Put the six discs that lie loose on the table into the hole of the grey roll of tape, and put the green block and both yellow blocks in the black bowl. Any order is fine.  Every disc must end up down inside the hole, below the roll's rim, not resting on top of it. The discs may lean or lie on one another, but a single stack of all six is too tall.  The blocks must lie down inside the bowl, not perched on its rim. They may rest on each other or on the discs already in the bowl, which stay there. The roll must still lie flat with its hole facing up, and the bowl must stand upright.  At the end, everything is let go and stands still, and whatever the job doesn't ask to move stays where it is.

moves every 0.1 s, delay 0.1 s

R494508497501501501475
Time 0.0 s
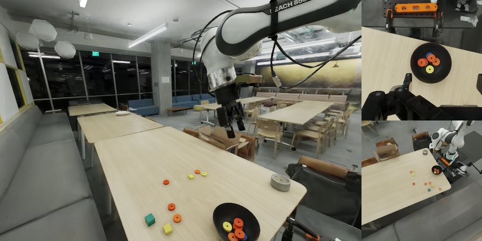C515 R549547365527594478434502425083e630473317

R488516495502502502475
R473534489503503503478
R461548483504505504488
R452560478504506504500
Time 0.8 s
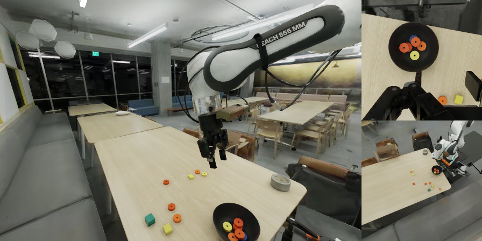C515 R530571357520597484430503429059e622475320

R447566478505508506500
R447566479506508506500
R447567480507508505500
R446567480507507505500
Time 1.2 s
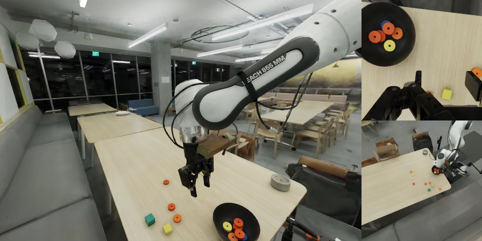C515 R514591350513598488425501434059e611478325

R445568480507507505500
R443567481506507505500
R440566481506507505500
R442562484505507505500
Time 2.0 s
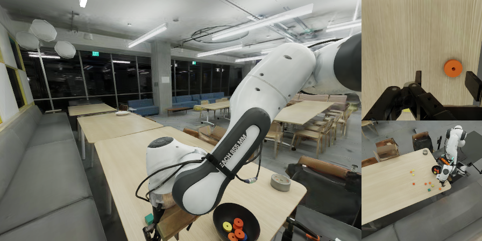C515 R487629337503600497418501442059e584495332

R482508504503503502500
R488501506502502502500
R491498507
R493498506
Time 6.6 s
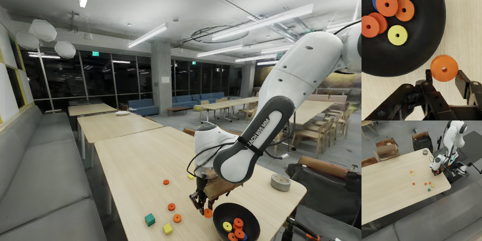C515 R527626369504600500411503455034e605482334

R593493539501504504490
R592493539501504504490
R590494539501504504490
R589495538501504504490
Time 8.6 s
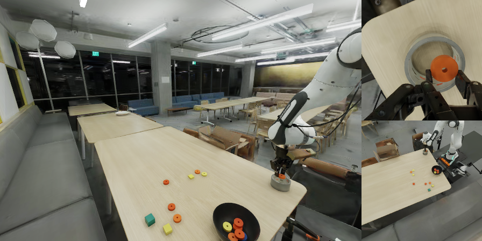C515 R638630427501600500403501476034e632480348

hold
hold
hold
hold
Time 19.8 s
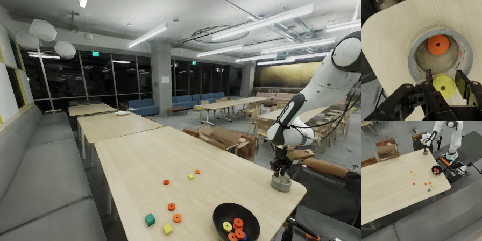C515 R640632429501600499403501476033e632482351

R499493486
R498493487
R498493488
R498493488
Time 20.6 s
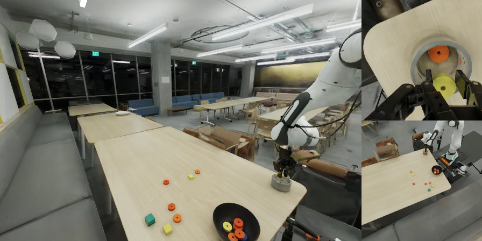C515 R641631425500600500403500477033e634480348

hold
R501502502
R501502502
R501502502
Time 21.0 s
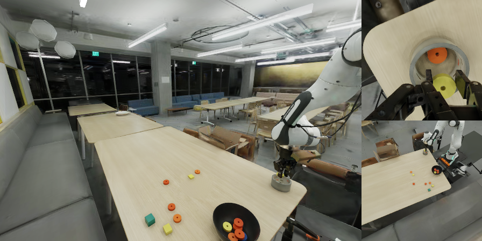C515 R641630424500600500403500477033e634480347

R501502502
R501502502
R501502502
R501502502
R500502502
R501512504501500500490
R502522507502500499490
R501529507
R499533506
R496528505498500500490
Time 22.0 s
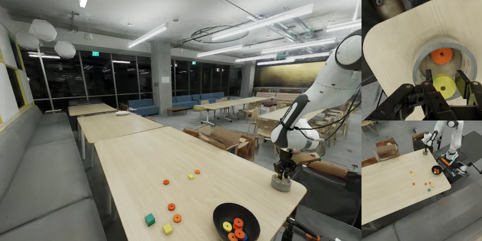C515 R642634425500600503403501477033e633481350

R495522505
R497513506
R498506505
R499502504
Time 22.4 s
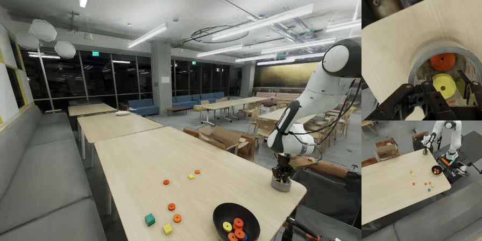C515 R641641426501600501403501477033e631485356

R499501503
R498500503
R498501503
R498500502499500501514
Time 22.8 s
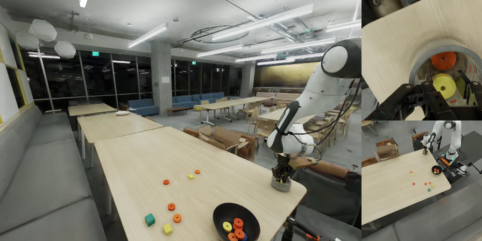C515 R641641426501600501403501477033e631485357

R499500501499500501505
R500494494497500500505
R501488487496500500500
R500477488497500500500
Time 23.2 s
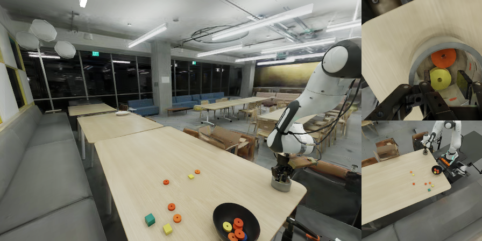C515 R641641427500600501403500477038e632485357

R501466493
R500443495500501500500
R499425495
R494423494500501500520
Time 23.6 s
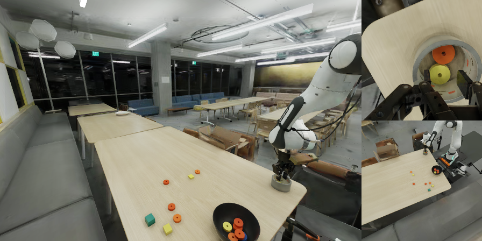C515 R642634427500600500403500476038e633482351

R490427492500502501520
R474451495500502500517
R461473499499502500508
R440495506
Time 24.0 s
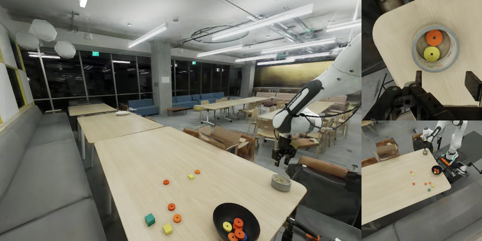C515 R638615429499600502403499476058e636476337

R426508513497501499500
R416515520497501498500
R414519525497502498500
R414522528497502498500
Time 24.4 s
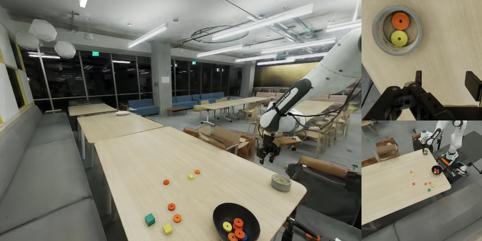C515 R617615433499600503403499475058e631477340

R416523530497503499500
R417523531497503499500
R417522532497503498500
R416521532497503498500
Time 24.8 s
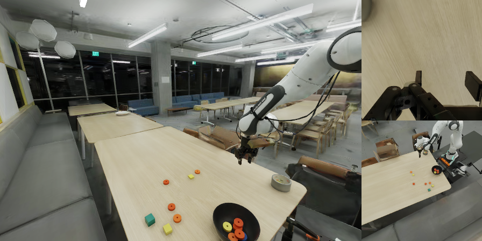C515 R590620442498600502403499475058e621484351

R415521532497503498500
R415521532498503497500
R415521533498502497500
R415521534498502497500
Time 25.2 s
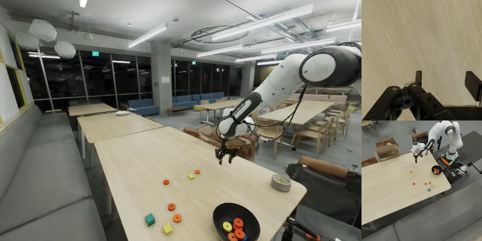C515 R564625450497600501403498475058e610494361

R415521535498502497500
R421522534499502497500
R426523532499502496500
R443524526500502496500
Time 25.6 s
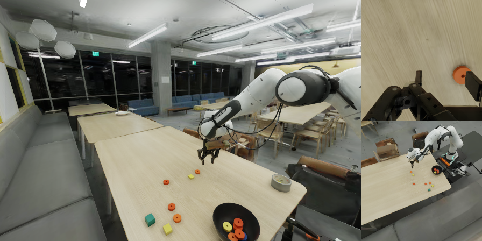C515 R540630458497600500403497475058e599508369

R457524521500502496500
R476518515500502496500
R488510510500502496500
R495503506500502496500
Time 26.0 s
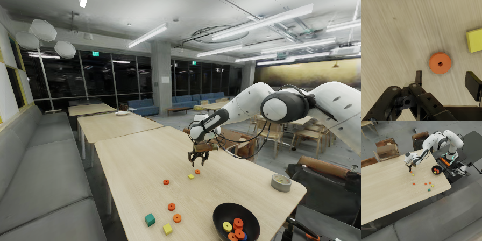C515 R527637463497600500403497476058e592521374

R498498503500502496500
R500496501500502496500
R501497499500502496500
R502498499501501496500
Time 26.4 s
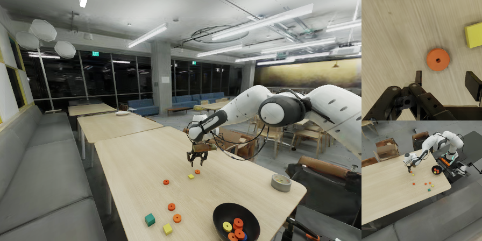C515 R526637465497600499403497477058e591524375

R502500499501500497500
R502501500
R502501500
R502501501
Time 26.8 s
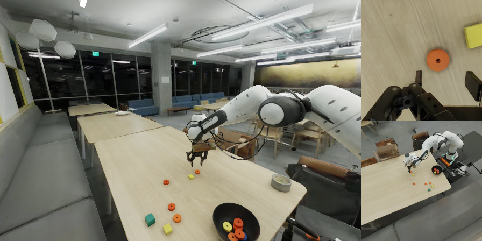C515 R526637464499600499403499477058e591524375

hold
hold
hold
hold
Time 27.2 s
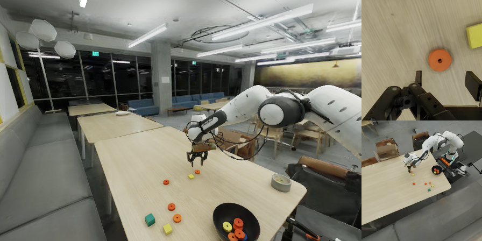C515 R526637465500600500403500477058e590524375

hold
R498509502501500501500
R496519505502500502500
R497525505
R497529505502500501500
R498523502
R499516501500500500500
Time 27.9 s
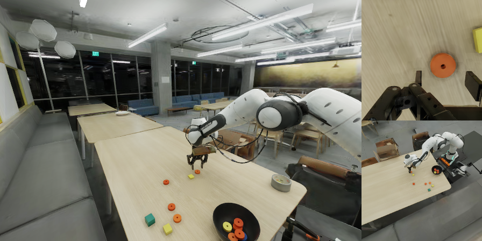C515 R527644464501600500403500477058e590527375

R498507502
R497502503
R497500503
R498500502
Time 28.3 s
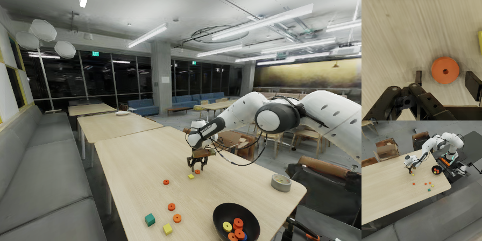C515 R527646464501600499403501477058e589529376

hold
hold
R499501501500500501460
R499501501500500501460
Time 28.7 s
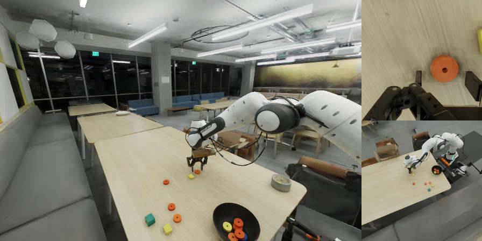C515 R527646464501600500403501477056e589530376

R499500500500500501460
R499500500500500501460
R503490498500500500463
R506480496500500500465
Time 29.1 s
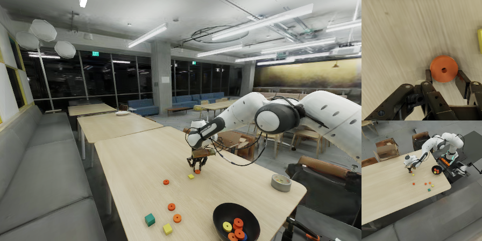C515 R527646465501600500403501477034e589529376

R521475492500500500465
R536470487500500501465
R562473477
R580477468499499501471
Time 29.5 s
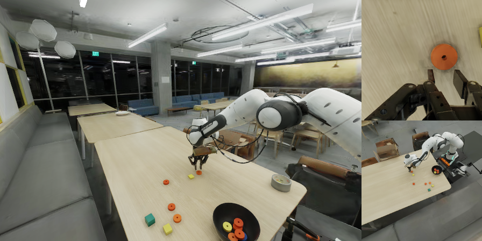C515 R530643465501600501402501478024e591525375

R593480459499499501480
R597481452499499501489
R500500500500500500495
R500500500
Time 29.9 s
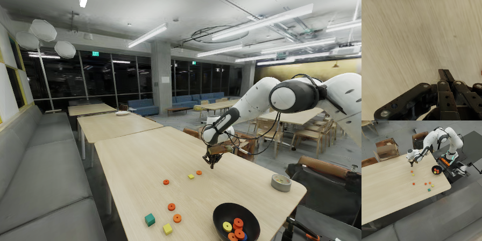C515 R553640462501600500402502479000e599512373

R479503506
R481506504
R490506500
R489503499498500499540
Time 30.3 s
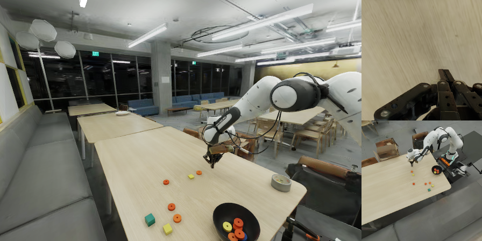C515 R551639463501600502402501478000e599511373

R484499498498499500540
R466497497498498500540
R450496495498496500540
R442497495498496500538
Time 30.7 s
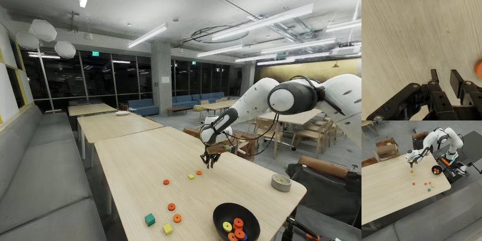C515 R546639463501600501403501476024e597514373

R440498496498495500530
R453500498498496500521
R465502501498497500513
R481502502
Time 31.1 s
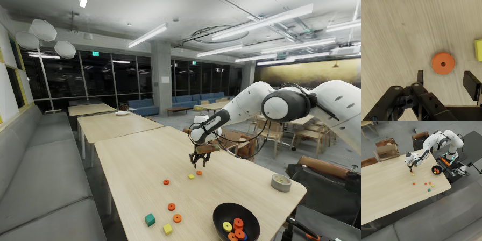C515 R529638461500600500404500471056e591519373

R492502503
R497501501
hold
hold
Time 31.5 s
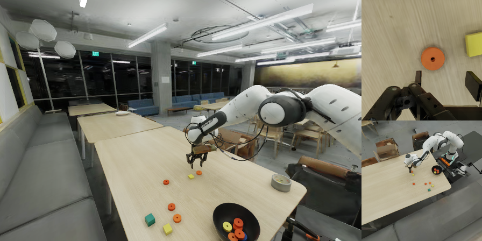C515 R525639462500600500404500470059e590523374

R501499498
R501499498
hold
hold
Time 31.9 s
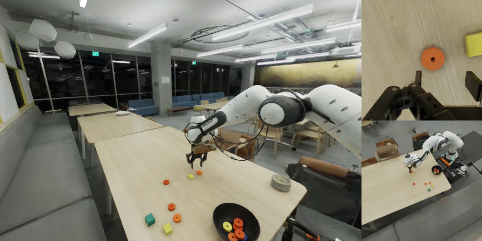C515 R526639462500600499404500470059e590523374

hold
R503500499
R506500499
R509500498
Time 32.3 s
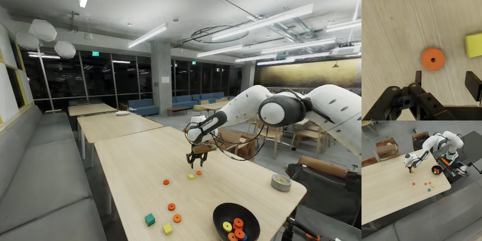C515 R526639462500600499404500471059e590523374

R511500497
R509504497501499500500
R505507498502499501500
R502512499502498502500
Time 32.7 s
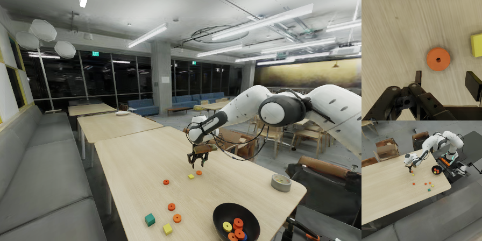C515 R528639463501600499404500471059e591524374

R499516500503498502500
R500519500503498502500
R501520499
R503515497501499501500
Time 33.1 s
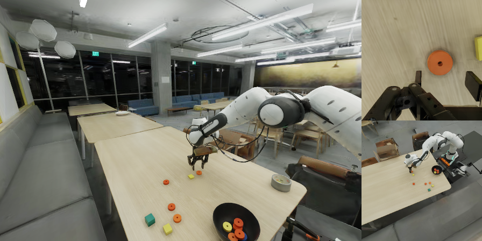C515 R528643462500600499404500471059e590525375

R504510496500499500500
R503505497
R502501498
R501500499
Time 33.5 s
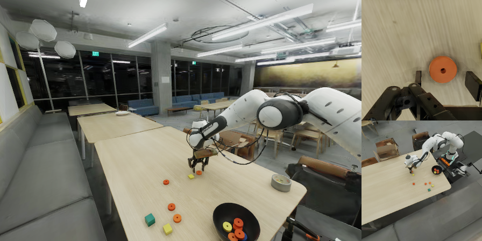C515 R528646461501600498404501471059e590526375

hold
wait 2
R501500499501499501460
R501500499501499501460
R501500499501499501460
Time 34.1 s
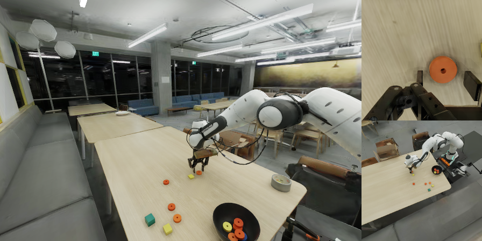C515 R528646462501600499404501471051e590526375

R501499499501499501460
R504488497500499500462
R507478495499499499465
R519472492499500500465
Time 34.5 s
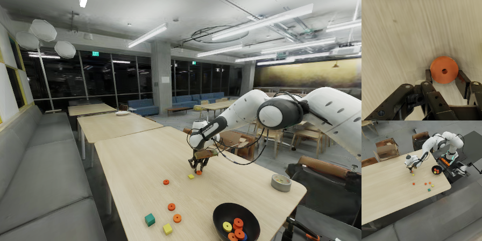C515 R529646462500600500405500470035e591525375

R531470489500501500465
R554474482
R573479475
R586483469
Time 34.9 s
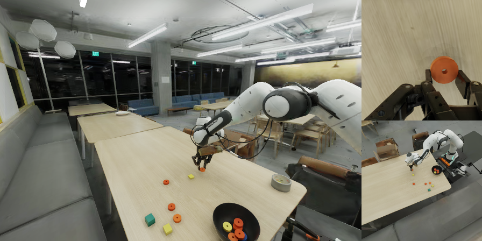C515 R536640460500600500405500470035e595516373

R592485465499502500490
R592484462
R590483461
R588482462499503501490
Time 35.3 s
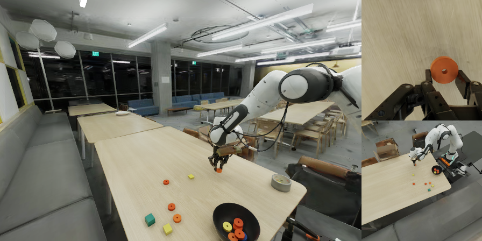C515 R563638453501600500404501471034e605502368

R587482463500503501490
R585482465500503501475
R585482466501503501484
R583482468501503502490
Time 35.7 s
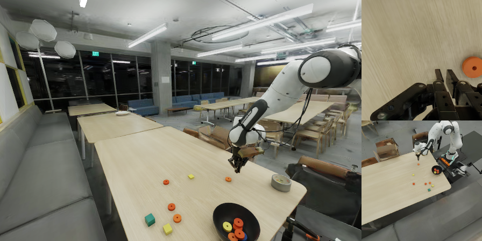C515 R589636444502600499404501473005e615492362

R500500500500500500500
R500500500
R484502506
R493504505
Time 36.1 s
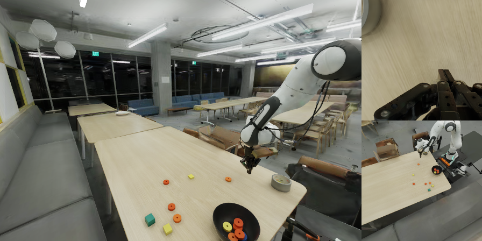C515 R600634438501600499404501472000e621487358

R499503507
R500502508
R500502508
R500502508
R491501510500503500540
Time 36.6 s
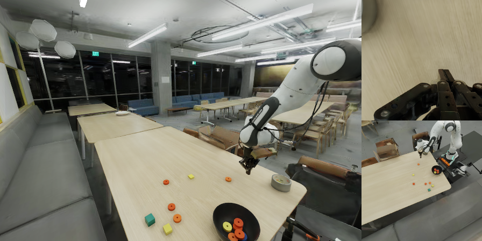C515 R599634438502600499404501471000e620488358

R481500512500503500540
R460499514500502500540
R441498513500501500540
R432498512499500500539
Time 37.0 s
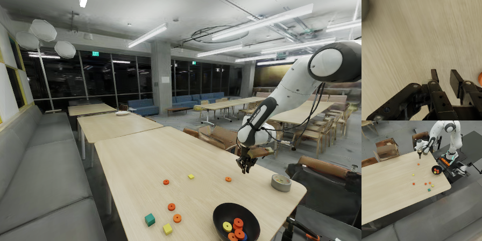C515 R594634441501600500404501473024e618489359

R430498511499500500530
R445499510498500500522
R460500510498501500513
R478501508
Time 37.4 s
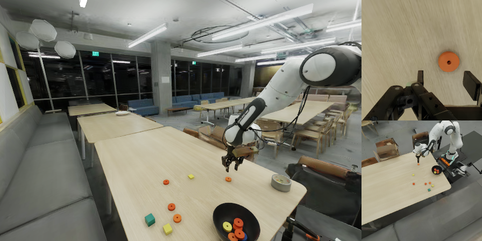C515 R575633443500600502404500473056e612492360

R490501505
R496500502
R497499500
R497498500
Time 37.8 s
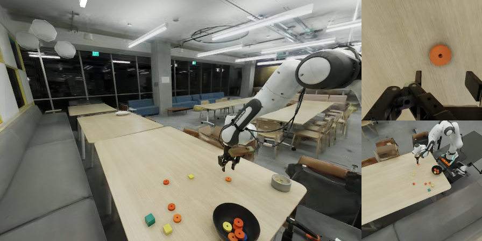C515 R572634445499600502404500473059e610493362

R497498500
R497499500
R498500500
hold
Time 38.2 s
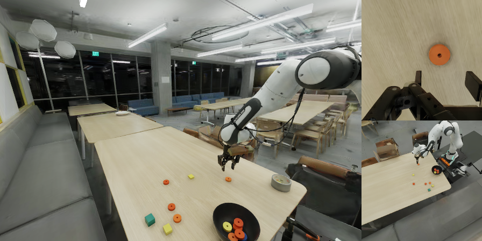C515 R571633445500600500403500474059e610494362

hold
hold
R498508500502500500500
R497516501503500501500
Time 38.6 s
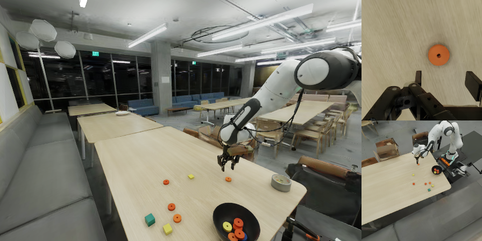C515 R571633445500600499403500474059e610494362

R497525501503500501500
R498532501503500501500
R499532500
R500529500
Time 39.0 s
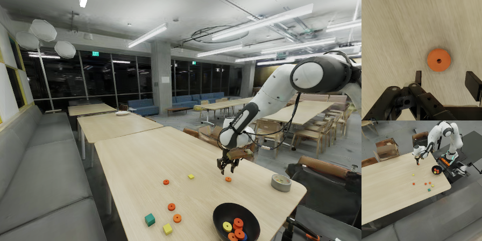C515 R571640444501600499403500474059e608497364

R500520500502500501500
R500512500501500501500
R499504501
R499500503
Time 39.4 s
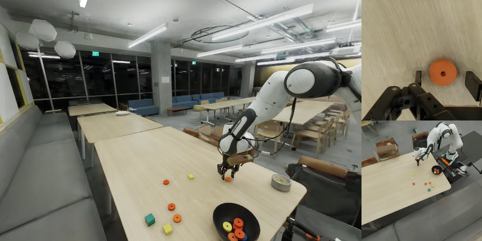C515 R571647443501600499404501474059e606500367

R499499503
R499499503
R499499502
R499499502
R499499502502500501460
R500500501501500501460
